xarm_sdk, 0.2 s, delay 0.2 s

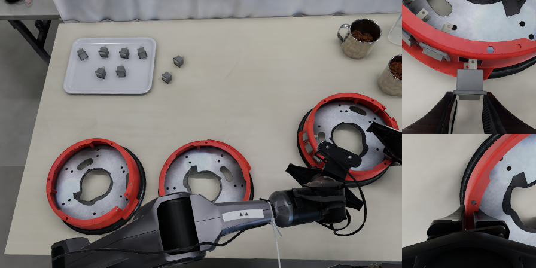R 282 -377 56, -3 -1 -100, 62 78 -3, 9. L 220 -212 71, 42 -21 -88, -47 -88 -1, 23. Camera 0 1 853, 38 8 -92, 6 -100 -7
right.set_servo_cartesian([281.5, -376.6, 56.4, -178.4, -0.9, 141.4])
right.set_gripper_position(75)
left.set_servo_cartesian([219.9, -212.2, 70.7, -179.4, -27.8, -28.3])
left.set_gripper_position(200)

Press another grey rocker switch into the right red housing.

right.set_servo_cartesian([282.3, -374.6, 51.5, -178.8, -1.2, 140.1])
right.set_gripper_position(0)
left.set_servo_cartesian([224.1, -215.4, 69.1, -180.2, -27.4, -27.8])
left.set_gripper_position(141)
